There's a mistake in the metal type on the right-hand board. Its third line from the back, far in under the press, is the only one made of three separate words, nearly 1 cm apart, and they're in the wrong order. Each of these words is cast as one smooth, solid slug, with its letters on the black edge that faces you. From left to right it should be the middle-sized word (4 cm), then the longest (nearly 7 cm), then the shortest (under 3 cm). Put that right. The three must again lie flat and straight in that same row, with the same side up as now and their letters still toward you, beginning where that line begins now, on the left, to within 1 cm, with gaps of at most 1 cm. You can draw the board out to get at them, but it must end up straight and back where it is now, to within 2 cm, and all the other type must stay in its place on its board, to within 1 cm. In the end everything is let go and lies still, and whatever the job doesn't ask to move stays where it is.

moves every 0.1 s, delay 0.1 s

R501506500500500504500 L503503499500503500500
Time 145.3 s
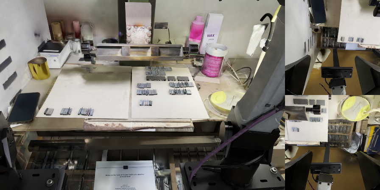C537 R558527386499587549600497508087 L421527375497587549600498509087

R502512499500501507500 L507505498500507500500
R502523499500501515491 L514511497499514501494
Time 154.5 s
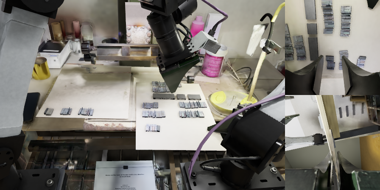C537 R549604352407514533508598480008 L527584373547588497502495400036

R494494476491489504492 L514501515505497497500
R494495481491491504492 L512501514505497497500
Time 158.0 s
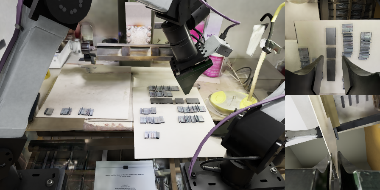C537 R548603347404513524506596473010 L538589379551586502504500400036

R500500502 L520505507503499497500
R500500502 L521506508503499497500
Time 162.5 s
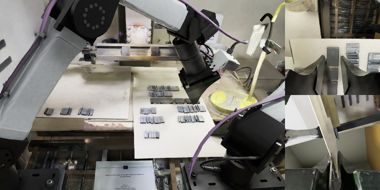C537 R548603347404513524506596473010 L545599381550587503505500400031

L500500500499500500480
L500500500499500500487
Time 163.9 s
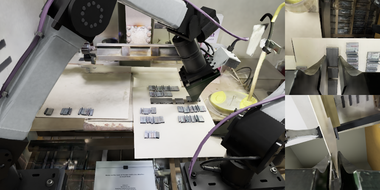C537 R548603347404513524506596473010 L545596380551586504505501400023

L463469503505500494490
L463473505505501494490
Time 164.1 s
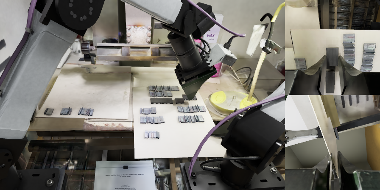C537 R548603347404513524506596473010 L540595379550587504506501400023

L465474506506502493490
L469474505507504492490
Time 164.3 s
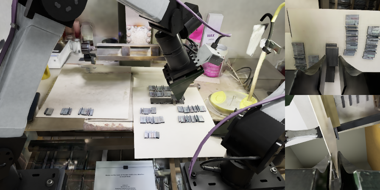C537 R548603347404513524506596473010 L531595379548588504509500400023

L467476503507504492490
L466478504507504492490
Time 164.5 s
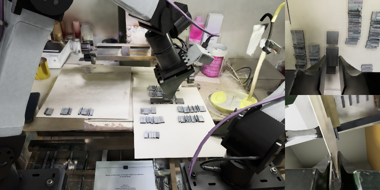C537 R548603347404513524506596473010 L525595379548588504509500400023

L465480505508504492490
L468482504508505492490
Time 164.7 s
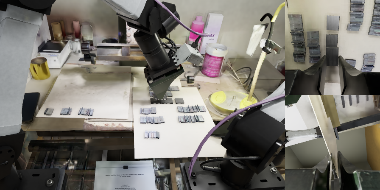C537 R548603347404513524506596473010 L518595378548588504509500400023

L475486503507505493490
L483487503506505493490
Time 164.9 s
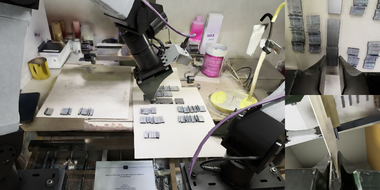C537 R548603347404513524506596473010 L511596378548588504509500400023

L491488503506505494490
L496490502505504495490
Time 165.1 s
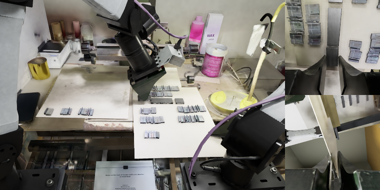C537 R548603347404513524506596473010 L507597378548588504508500400023

L501491502504504495490
L503492501503503495490
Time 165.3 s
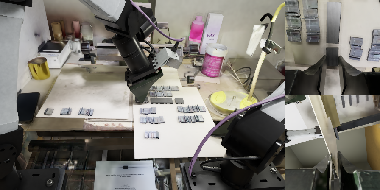C537 R548603347404513524506596473010 L506598378547588503508499400023

L502494501503503496490
L502495501502503496490
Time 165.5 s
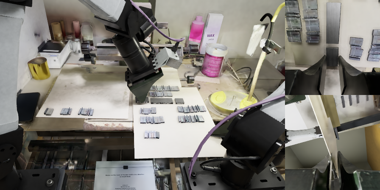C537 R548603347404513524506596473010 L506598378548588503507500400023

L501497500502502496490
L501500500501502497490
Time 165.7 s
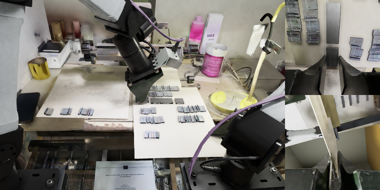C537 R548603347404513524506596473010 L506598378548588503507500400023

L500503499500502498490
L500504499
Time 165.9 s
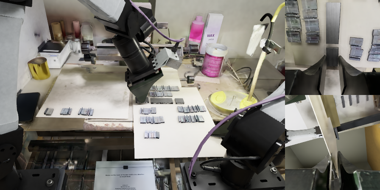C537 R548603347404513524506596473010 L506598378548588503507500400023

L501503499500502498490
L501500500501502497490
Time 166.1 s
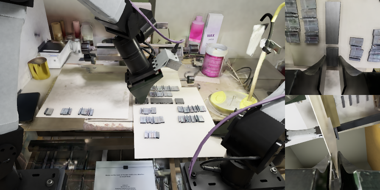C537 R548603347404513524506596473010 L506599378547588502507499400023

L501500500501502497490
L501500500501502497490
L503502500500502498490
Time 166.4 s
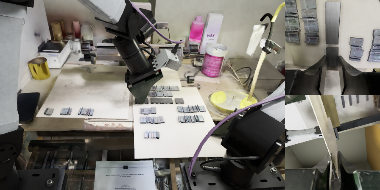C537 R548603347404513524506596473010 L506599378548588502507499400023

L506504499
L513504499
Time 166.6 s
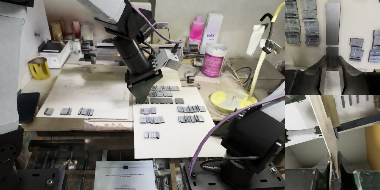C537 R548603347404513524506596473010 L506599378549587502506499400023

L519504499
L518504500
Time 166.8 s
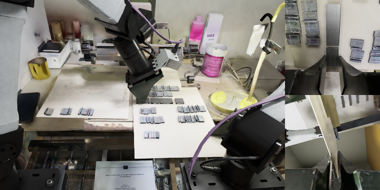C537 R548603347404513524506596473010 L507599378549587502506500400023

L519504498
L517504497
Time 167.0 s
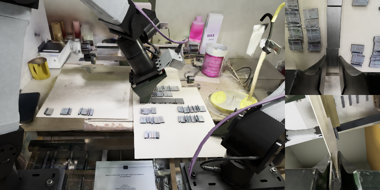C537 R548603347404513524506596473010 L510599379550587502505500400023

L517504497
L516504497
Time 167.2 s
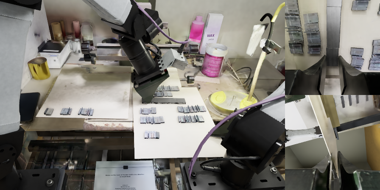C537 R548603347404513524506596473010 L512599379550587502504500400023

L513504497
L512504497
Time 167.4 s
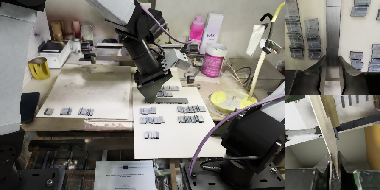C537 R548603347404513524506596473010 L513599379550587502504500400023

L512504497
L510504497
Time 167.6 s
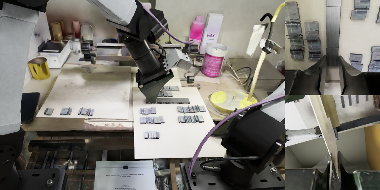C537 R548603347404513524506596473010 L514599379550587502505500400023

L508502497
L506500498500500501490
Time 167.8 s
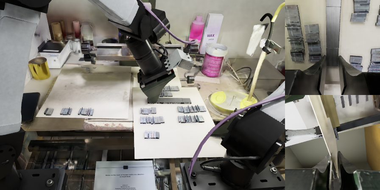C537 R548603347404513524506596473010 L515599379550587502505500400023

L506500498
L506500497
L506500497
L506500498
L506500498
L506501497
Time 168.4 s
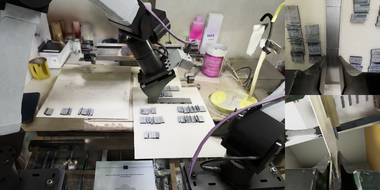C537 R548603347404513524506596473010 L516599379550587502504500400023

L504501498
L501500498
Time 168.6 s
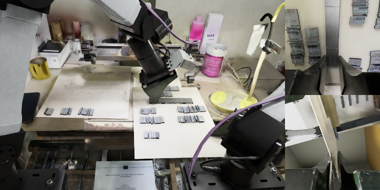C537 R548603347404513524506596473010 L517599379550587502504501400023

hold
hold
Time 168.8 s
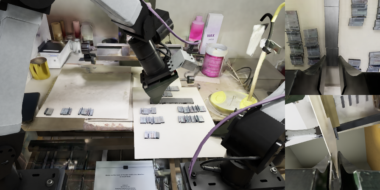C537 R548603347404513524506596473010 L517599379550587502504500400023

hold
L499500500499499500514
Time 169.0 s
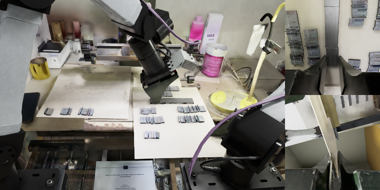C537 R548603347404513524506596473010 L517599379550587502504500400023

L499500500499499500511
L499500500499500500509
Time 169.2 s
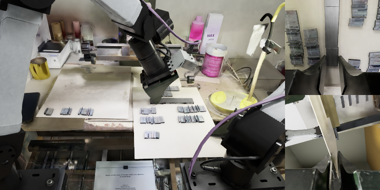C537 R548603347404513524506596473010 L517599379550587502505500400029

hold
L499498500
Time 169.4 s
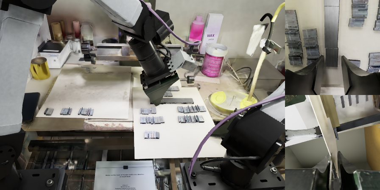C537 R548603347404513524506596473010 L517600378550587502505500400034

L499498501
L501492502502500498500
L502486503503500497500
L503477504505500496500
L504468505506500494500
L505459506508500492500
L506449508511500491500
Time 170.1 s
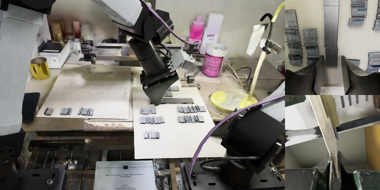C537 R548603347404513524506596473010 L517599378550587502505500400034

L500443504510500492500
L492443498507500494500
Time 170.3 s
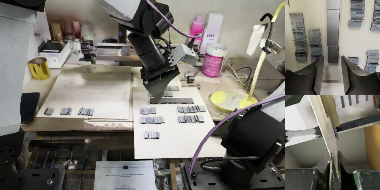C537 R548603347404513524506596473010 L518594379552585505505503400034

R500498505500502500490 L479448493504501497500
R501496510501503500490 L470453490503501499500
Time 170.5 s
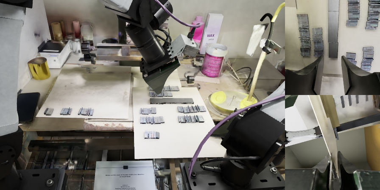C537 R548603347404513524506596473010 L517587378554584507505505400034

R501495514501504500490 L466458489502501500500
R502495523502505500490 L461466487501502502500
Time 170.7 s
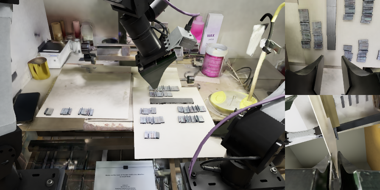C537 R548603347404513524506596473010 L513582377553584507505505400034

R502495532502507500490 L457474484500503503500
R503495538503508500490 L455480482499504505500
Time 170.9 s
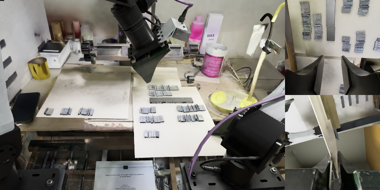C537 R548603348404513523506596474010 L508577376552585508506506400034

R502494545503510500490 L453483479498504505500
R502494550504511500491 L451485477497504506500
